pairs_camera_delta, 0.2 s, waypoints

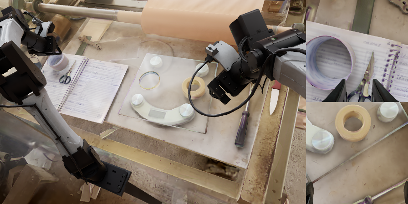R 204 -56 615, -12 16 98, 72 -67 20, 98. L -409 -210 907, 20 9 97, 98 -2 -20, 28. Camera 695, -23 -51 -83

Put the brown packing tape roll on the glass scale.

R: position x=-1 y=-1 z=+0 rotation rx=+0.1 ry=-0.1 rz=+0.0 grip=+1 | L: position x=-4 y=+1 z=+12 rotation rx=-1.0 ry=+0.9 rz=-1.3 grip=+1
